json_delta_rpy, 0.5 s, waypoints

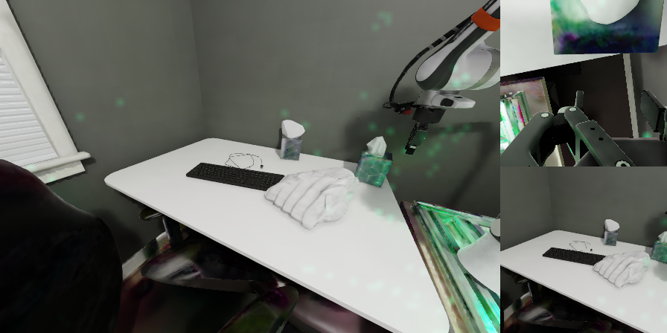R 411 116 167, 1 3 -100, 99 -15 1, 59. Camera -443 351 390, 77 46 -44, 51 -86 1

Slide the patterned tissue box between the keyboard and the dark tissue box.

{"arm": {"position": {"x": -1.7, "y": 0.9, "z": -76.5}, "rotation": {"roll": 4.0, "pitch": -0.6, "yaw": 1.0}}}
